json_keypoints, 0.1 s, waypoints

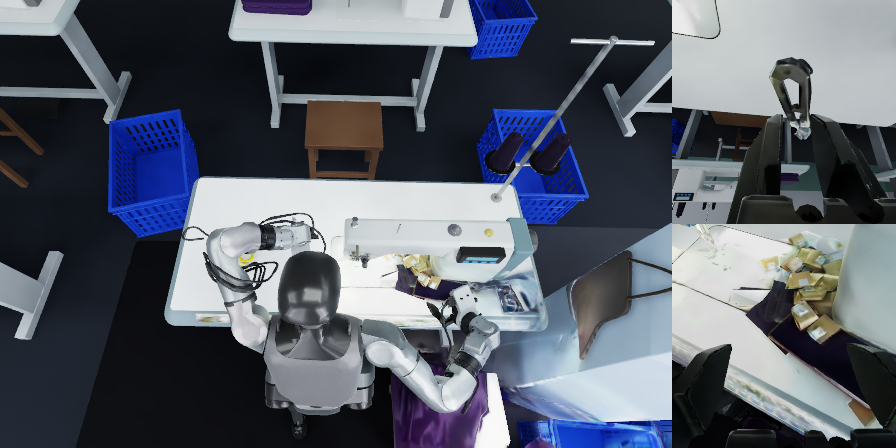R 168 -338 112, 68 44 -59, 49 -87 -7, 82. L 316 83 173, 46 12 -88, -22 97 1, 19. Camera -170 -38 1148, 47 1 -88, 7 -100 2
{"right": {"points": [86.6, -390.1, 182.1, 143.2, -293.4, 115.5, 193.5, -381.6, 108.1]}, "left": {"points": [260.7, 68.6, 278.2, 311.9, 101.9, 173.1, 320.6, 64.2, 172.5]}}

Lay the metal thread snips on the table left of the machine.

{"right": {"points": [86.6, -390.1, 182.2, 143.2, -293.4, 115.6, 193.6, -381.6, 108.2]}, "left": {"points": [258.3, 70.4, 251.5, 315.6, 90.3, 147.4, 319.9, 70.8, 148.0]}}
